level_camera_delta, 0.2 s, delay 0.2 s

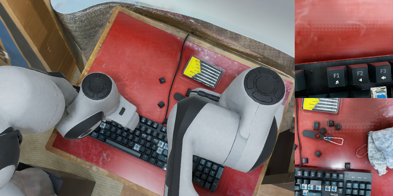R 185 863 165, -2 100 0, 94 2 -34, 78. L -120 1099 229, -1 100 -1, 87 0 -49, 13. Camera 1166, 0 97 24, 100 0 0

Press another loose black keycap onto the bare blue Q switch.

L481508486501488499497
